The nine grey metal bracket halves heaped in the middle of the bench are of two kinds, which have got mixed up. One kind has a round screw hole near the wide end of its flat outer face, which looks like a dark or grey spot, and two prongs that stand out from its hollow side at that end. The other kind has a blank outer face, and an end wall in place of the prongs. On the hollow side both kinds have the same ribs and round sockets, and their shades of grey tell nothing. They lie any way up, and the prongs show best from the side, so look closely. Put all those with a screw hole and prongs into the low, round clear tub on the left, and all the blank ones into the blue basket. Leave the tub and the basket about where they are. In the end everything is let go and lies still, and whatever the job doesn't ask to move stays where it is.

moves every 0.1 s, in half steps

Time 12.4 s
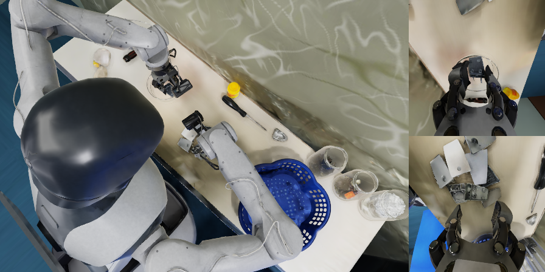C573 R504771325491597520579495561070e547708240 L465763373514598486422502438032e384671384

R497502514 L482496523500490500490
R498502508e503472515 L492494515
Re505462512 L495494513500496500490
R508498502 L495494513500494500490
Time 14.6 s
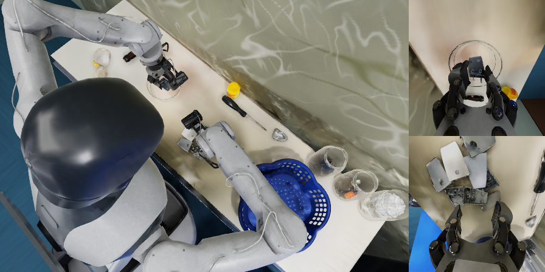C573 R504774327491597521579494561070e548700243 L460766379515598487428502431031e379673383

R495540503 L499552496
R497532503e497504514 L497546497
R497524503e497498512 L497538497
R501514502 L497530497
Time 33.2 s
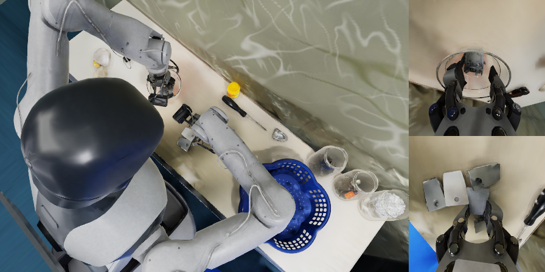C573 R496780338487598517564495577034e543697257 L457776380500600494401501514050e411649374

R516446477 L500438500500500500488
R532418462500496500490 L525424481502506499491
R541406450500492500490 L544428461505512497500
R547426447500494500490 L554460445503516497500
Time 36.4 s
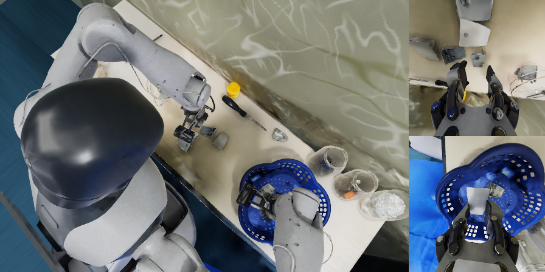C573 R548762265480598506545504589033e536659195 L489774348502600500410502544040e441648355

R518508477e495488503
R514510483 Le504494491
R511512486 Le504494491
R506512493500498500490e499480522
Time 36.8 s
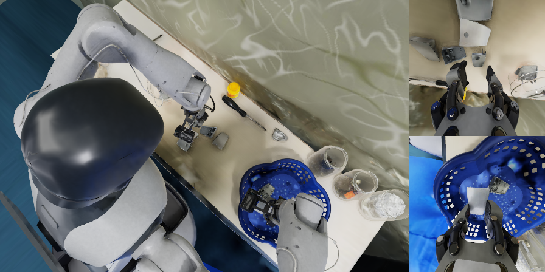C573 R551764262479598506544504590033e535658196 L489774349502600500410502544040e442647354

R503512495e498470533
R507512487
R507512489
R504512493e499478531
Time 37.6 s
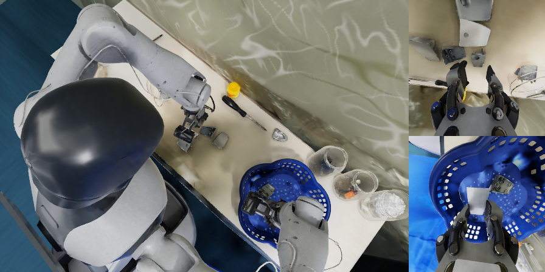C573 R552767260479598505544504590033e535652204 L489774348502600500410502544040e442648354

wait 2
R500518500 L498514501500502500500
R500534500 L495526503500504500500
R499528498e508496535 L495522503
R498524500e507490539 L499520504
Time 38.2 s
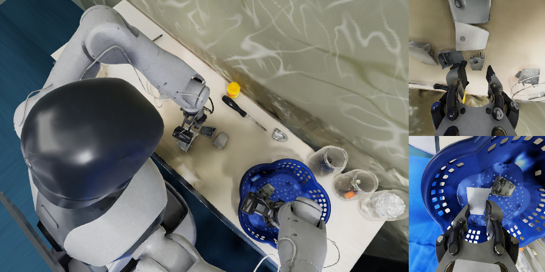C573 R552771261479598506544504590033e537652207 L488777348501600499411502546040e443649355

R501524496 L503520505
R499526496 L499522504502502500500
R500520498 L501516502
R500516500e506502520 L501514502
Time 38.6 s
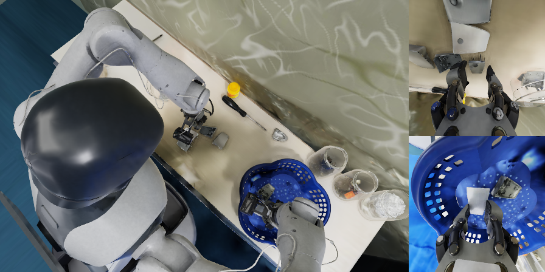C573 R552776261479598506544504590033e538653211 L488781349501600500411501546040e444652355

R500510500e503496521 L501508502
R500510498 L501510502
R500512498 L501512502
R500512500 L501514502
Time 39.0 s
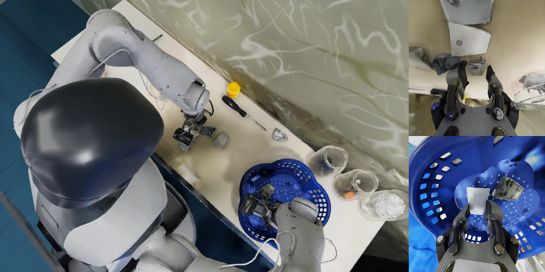C573 R552778260479598505544505590033e539653214 L488783349501600500411501546040e445653355

R500512500 L501512502
R502508500 L501506502
R500502500 Le496506509
Le496504509
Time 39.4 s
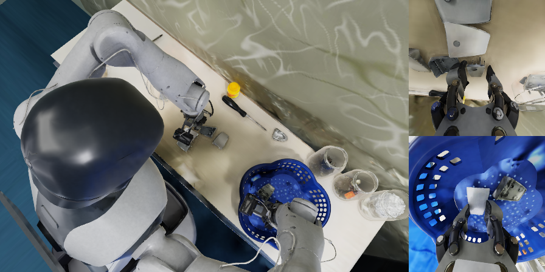C573 R552779260479598505544505590033e539654214 L488784349501600501412501547040e445654356

hold
hold
hold
hold
hold
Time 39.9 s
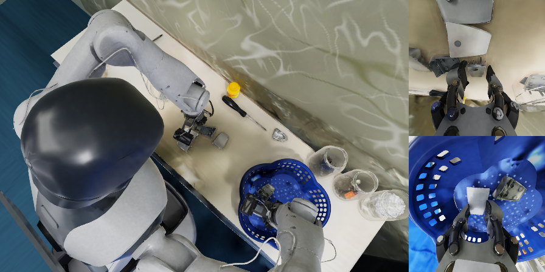C573 R552779260479598505544505590033e539654214 L488784349502600500412501547040e445654356

hold
R500500500500498500523 L500500500500502500460
R500500500500498502523 L500500500500502500460
R500500502500500502519 L500500498500500500469
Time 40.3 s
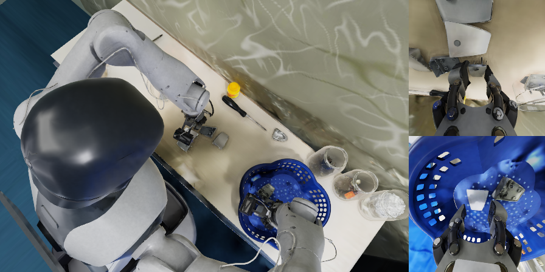C573 R552779261479598505543504590053e539654214 L488784349502600501412501547032e445654356

L500500500500500500469
L500500500500500500469
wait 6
R498470501 L500470500
R497438503499500498500 L498440501
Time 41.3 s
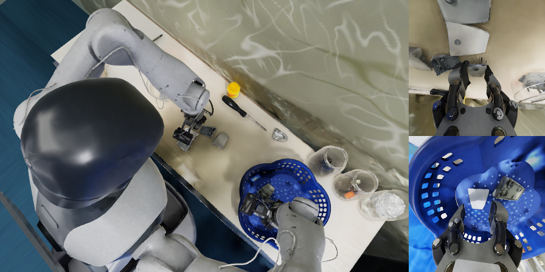C573 R551776260478598504543506590054e538652214 L488780349501600500412501547032e443652357

R484414531499498494500 L484418525498492500490
R469408552500496492500 L466414549496486499490
R461440563499494494500 L458438564498484500490e426460528
R463474561499496494500e475462564 L457464562498486500490
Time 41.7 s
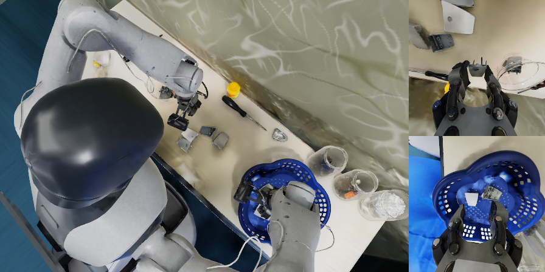C573 R546762271482598504543504590054e531642217 L482767358501600498408502539032e432643359

R460494558497496495500e481472574 L454480557498488501490
R471500534495496497500 L468486540500492502490
R468504540497496497500 L470492540500492500490
R463506551499498496500 L462494549498492500490
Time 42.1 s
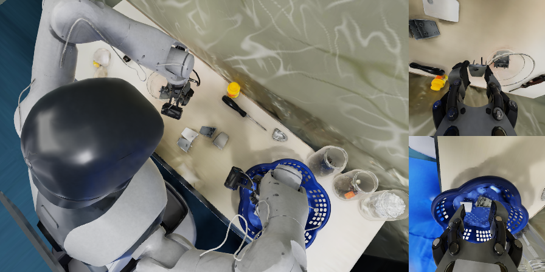C573 R539762280484599502542505591054e528639228 L475764367501600497406502534032e424641363

R455504559499496496500 L453494561498488501490
R468504538 L468494540498492501490
R470504540497496497500 L470496542498492500490
R465506551 L464498549498492500490
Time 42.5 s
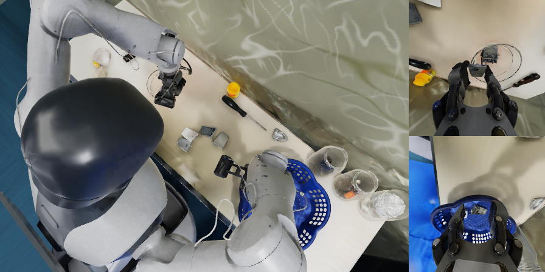C573 R532762290486599501541505591054e526638238 L467763376501600495404502528032e418641366

R459506562499496496500 L457498562500488502490
R472504541499496496500 L472498541500492500490
R471504543499496496500 L481498530500494500490
R469504552499498496500 L481498526498494500490
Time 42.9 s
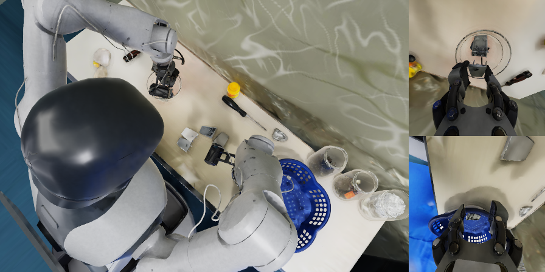C573 R525763300488599500540505591054e523638248 L462763384500600494403501523032e414641368

R459506562497496495500e489512549 L478498532500494500490
R473504543e497512530 L484500523
R469504544500498498500 L493500511e488506507
R465504551499498496500 Le490506506
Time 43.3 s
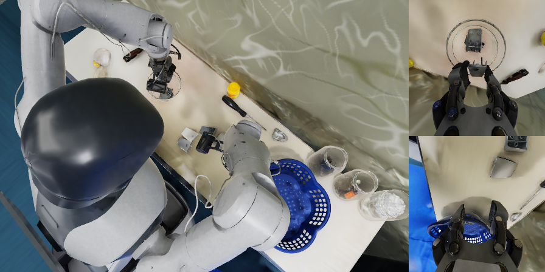C573 R519764309490600499539505592054e520640256 L459763387500600494402501521032e411642369

R457506562499496496500
R471504543
R474506541499498496500
R467508552497498495500e488522540
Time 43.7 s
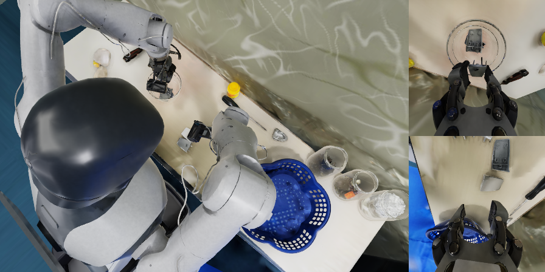C573 R513765319493600498538505592054e515642264 L459763387500600494402501521032e411642369

R457510562497496495500e487530546
R469508544
R472512541
R474516541499498498500
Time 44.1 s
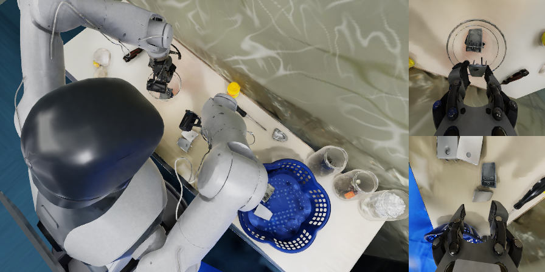C573 R506767329495600497537505593054e513647271 L459763387500600494402501521032e411642369

R470518540
R476514533499498496500e507532522
R481510526e517532514
R484506517
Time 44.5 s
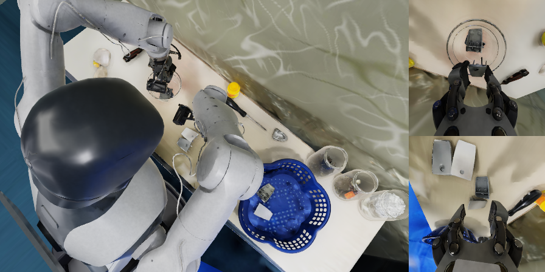C573 R501769335497600496536505593054e513653276 L459763387500600494402501521032e411642369

R493510511
R498512510
R496514509e515524506
R496512507e519526505
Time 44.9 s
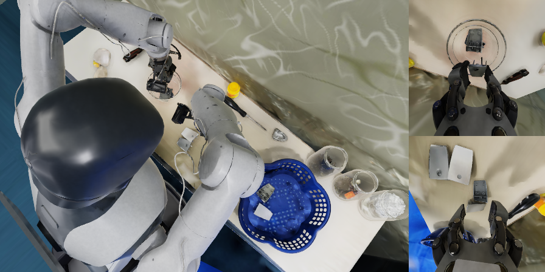C573 R500771337497600496536505593054e514655278 L459763387500600494402501521032e411642369

R494512507500500500500
R498510508
R498510508
R499508506e514520501
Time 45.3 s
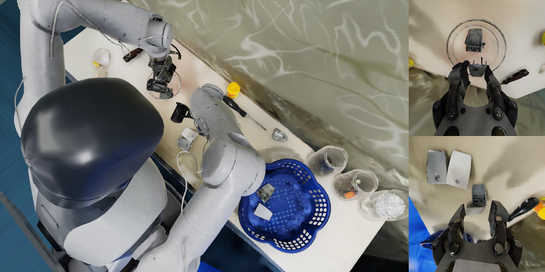C573 R499773338498600495536505593054e515658279 L459763387500600494402501521032e411642369

R501506502e515516499
hold
hold
hold
R503514503 L500514500
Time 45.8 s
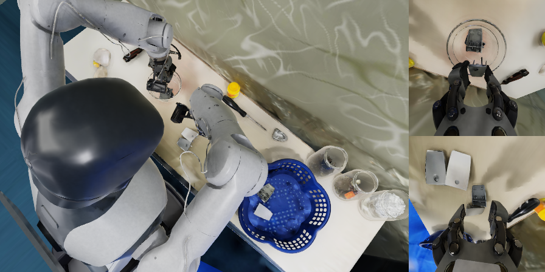C573 R499774338498600496536505593054e517660279 L459764388500600495402501521032e411643369

R501528502 L500528498
R500522498 L499524496
R499520498e514526503 L501520496
R502522500e518530502 L502520499
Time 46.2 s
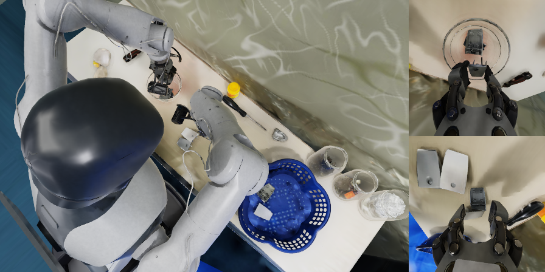C573 R500779339498600496536505593054e518664280 L459768387500600495402501521032e412645371

R498524500 L500520498
R500518500 L500516498
R500514500 L500514498
R500514498 L500512498
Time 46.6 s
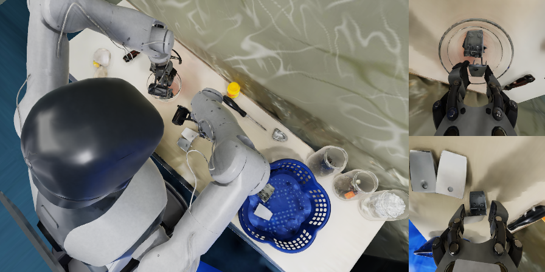C573 R500782339497600496536505593054e519667280 L459771387500600495402501521032e414647372

R500514498e510520500 L500512498
R500514498e513522499 L502512499
R498510500 L500510498
R500506500 L500504498
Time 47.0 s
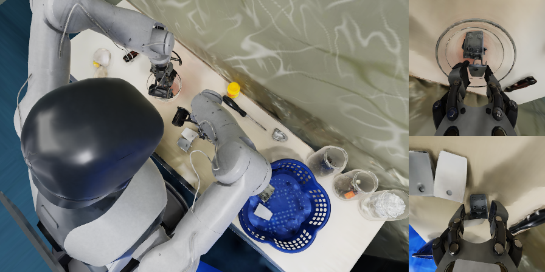C573 R499784338497600496536505593054e521670280 L459773387500600494402501521032e414648373

hold
hold
hold
R502500500498500500460 L502500499498500500514
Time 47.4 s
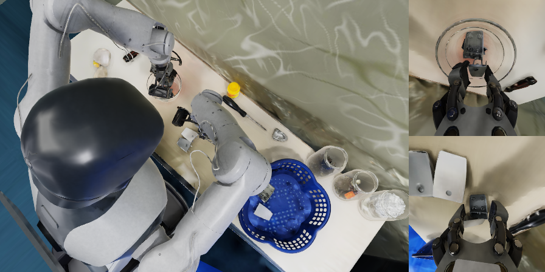C573 R500784339497600496536505593049e521670280 L459773387500600494402501521032e414648373

R502500500498500500460 L502500499498500500512
R500500500500500500460 L500500500500500500510
R499500498500500500463
R499500498500500500463
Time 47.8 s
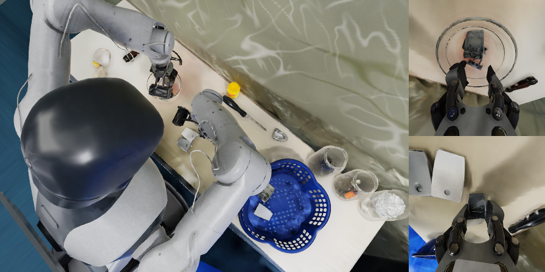C573 R500784339498600496536505593038e521670280 L459773387500600494402502521042e414648373

R499500498500500500463
hold
hold
hold
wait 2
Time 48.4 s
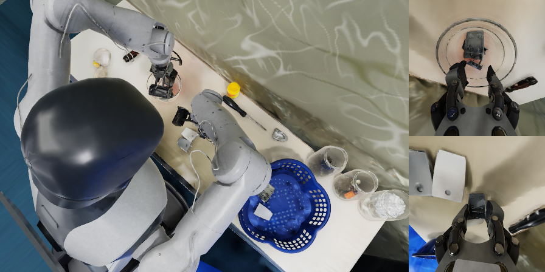C573 R500784339498600496536505593038e521669280 L459773387500600494402502521042e414648372

R500470500 L500474498500498500513
R502438500 L501448496500498500513
R520424494502494500490 L511448486502490500509
R535430484502488500490 L519462474502480500500
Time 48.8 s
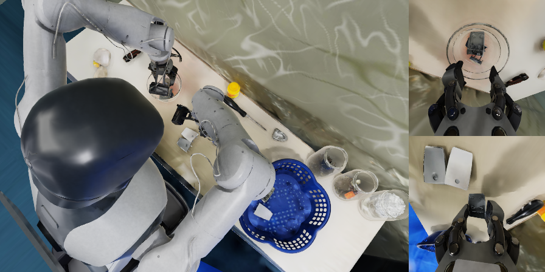C573 R501774336497600495533506594038e522663276 L460766385500600494401501515055e412644370

R541436475502488500490e538470445 L525470465502478499500
R526458486502494500490e530486462 L517482479502488499500
R534472479501494502490 L517494473500488500500
R545476465500488502490 L521502464502480500500
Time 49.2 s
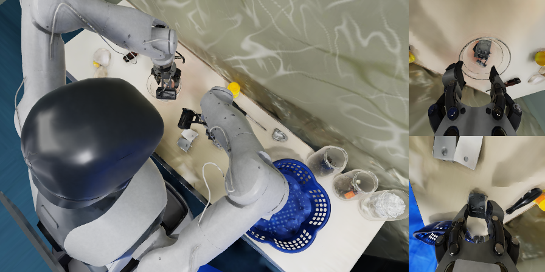C573 R507767331496600494525506596038e528660268 L464762379501600495400501502055e413641368

R559472458501490502490 L528504453502480500500e539486474
R541480473 L516502467500488502500e535486473
R544488471502494500490 L515502473501486502500
R550490462502488500490 L520504468504480501500
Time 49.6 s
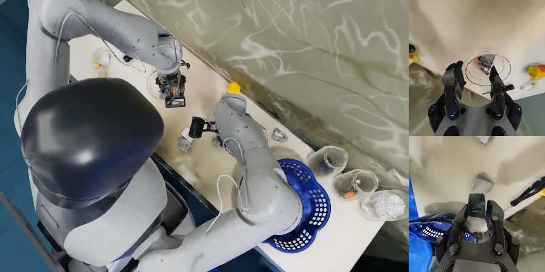C573 R517764324496600495518506598038e534659258 L468763371501600496401501488055e420639363

R560490455501490502490 L525504456502480500500
R542492469 L518502469502488500500
R542494469500494502490 L519502472502486500500
R550496461500488502490 L523502462502480500500
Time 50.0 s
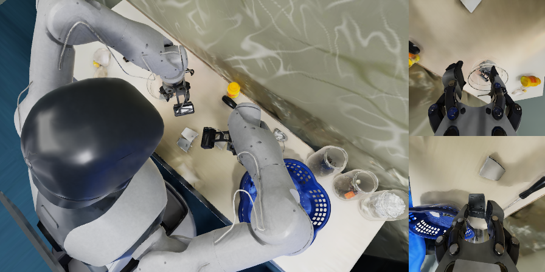C573 R526762316496600494511506599038e539660249 L473764364501600497403501475055e425638359

R560498455501490502490 L527504455502480500500
R538500468e495476476 L518502469502488500500
R545496467500494500490 L518502469502488500500
R554496461500490500490 L523502464502482500500
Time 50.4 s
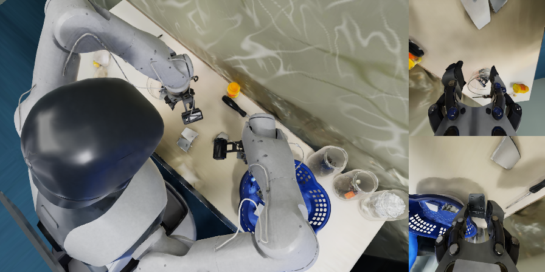C573 R534762308494600494504506600038e541658242 L477764356501600498407501463055e430637354

R565498452500490502490e498482467 L527504455502480500500
R547496468e492480482 L517502471502486500500
R550494471500496498490 L519502472502486500500e515504489
R556496464500490498490 L525504465502480500500e519506488
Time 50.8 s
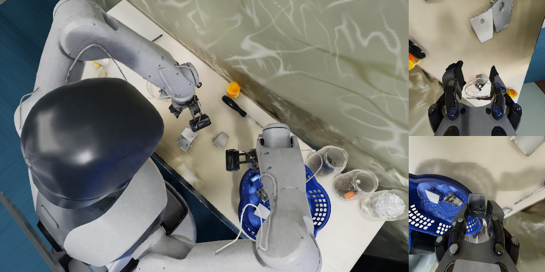C573 R544762300493600493496506600038e541656237 L481765349501600499413501451055e435637349

R564498454502490500490 L530506452500480500500
R545498467e493484488 L520504468500488500500
R546496470501496502490e485474501 L519504472502488500500
R559494460498490500490 L525506465502480500500
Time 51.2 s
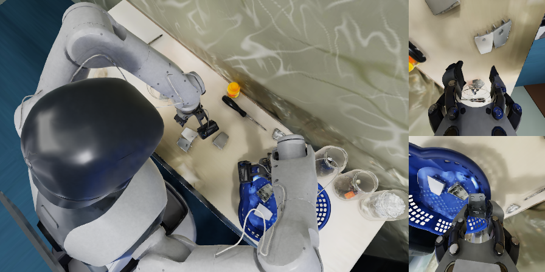C573 R553762292491599493490506599038e540654232 L485766342501600500420500440055e439638346

R571496453500490498490 L529508454502478500500
R547498468 L521506470502486500500
R544504471500496500490e491486510 L519508472500488500500e514514501
R544510471500492500490e492490517 L521510470502484500500e513518505
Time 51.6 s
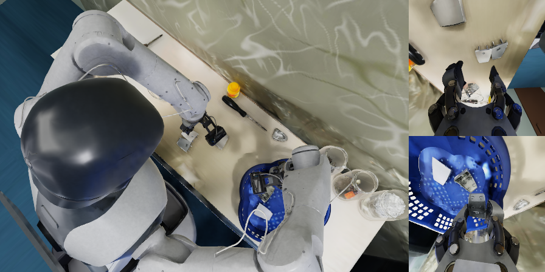C573 R562763285490599494484504599038e540654231 L489768335500600501428501431055e443640342

R551512465497492497490 L521510464500484500500
R539510474500494500490 L518508469500488500500
R529510480500496500490 L513506478500492500500
R522512485500496500490 L512510484500492500500
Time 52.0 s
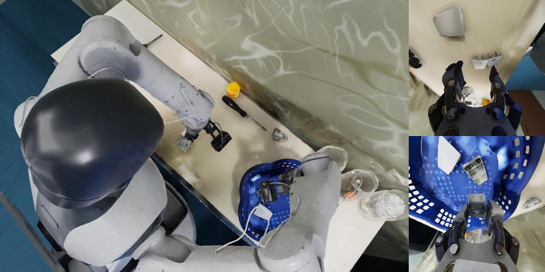C573 R568766280490599493479505598038e541654231 L492769330500600502434501425055e446643342

R516514492 L509512490500492500500e507518516
R512516493 L506510491500494500500e504518519
R510514494500498498490 L507508489498494500500
R512512495 L508506492
